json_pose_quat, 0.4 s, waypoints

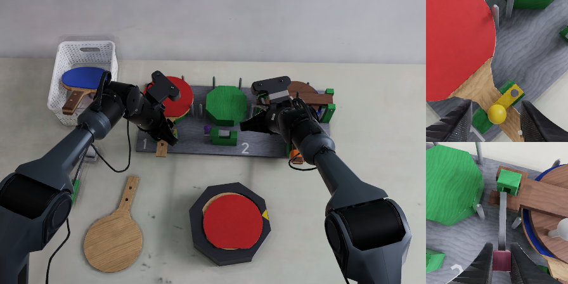R 512 -159 96, 54 14 -83, 26 -96 1, 14. L 486 94 83, 27 -24 -93, -70 -71 -2, 45. Camera -2 -50 946, 46 2 -89, 4 -100 0
{"right": {"position": [0.512, -0.159, 0.096], "rotation": [0.037, -0.947, -0.128, -0.292], "gripper": 0.014}, "left": {"position": [0.486, 0.094, 0.083], "rotation": [0.061, 0.910, -0.374, 0.171], "gripper": 0.045}}

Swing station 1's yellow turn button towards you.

{"right": {"position": [0.516, -0.163, 0.095], "rotation": [0.036, -0.947, -0.128, -0.292], "gripper": 0.000}, "left": {"position": [0.486, 0.094, 0.084], "rotation": [0.062, 0.909, -0.374, 0.171], "gripper": 0.046}}
